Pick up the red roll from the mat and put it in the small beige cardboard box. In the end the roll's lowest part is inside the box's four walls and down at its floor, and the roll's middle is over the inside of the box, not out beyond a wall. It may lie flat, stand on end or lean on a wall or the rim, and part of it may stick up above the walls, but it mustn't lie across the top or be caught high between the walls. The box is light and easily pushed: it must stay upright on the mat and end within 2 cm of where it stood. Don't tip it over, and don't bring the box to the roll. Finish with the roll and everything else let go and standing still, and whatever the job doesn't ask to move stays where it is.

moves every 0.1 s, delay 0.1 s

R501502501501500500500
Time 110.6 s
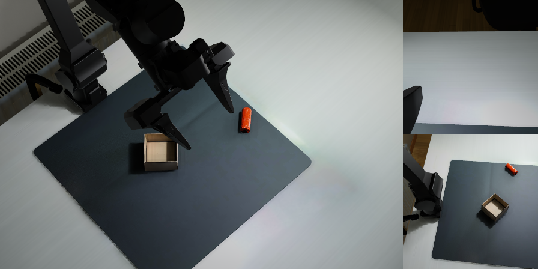C560 R506728387556560443428501430087

R505507502504501500500
R510514505508502499500
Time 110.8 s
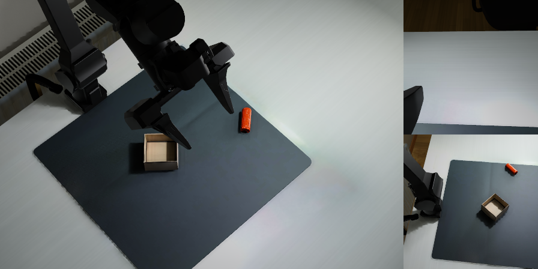C560 R506729387556561444428502431086

R515520508513502499500
R519527511516503499500
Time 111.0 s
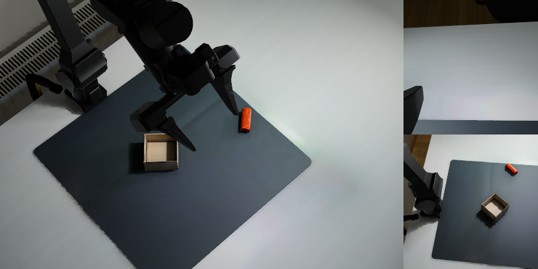C560 R508732388555564446427506432086

R521532515519505500500
R523536519521507501500
